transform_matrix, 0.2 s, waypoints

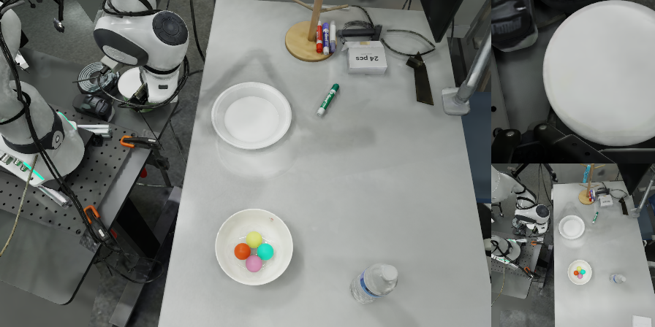R 142 239 100, -39 10 -92, 23 97 1, 88. Camera 604 -292 985, -15 43 -89, 94 34 0
matrix: -0.892 0.229 -0.390 0.142 0.206 0.973 0.102 0.239 0.403 0.010 -0.915 0.100; gripper: 0.088

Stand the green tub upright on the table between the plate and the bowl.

matrix: -0.893 0.226 -0.389 0.229 0.204 0.974 0.098 0.220 0.401 0.008 -0.916 0.124; gripper: 0.083
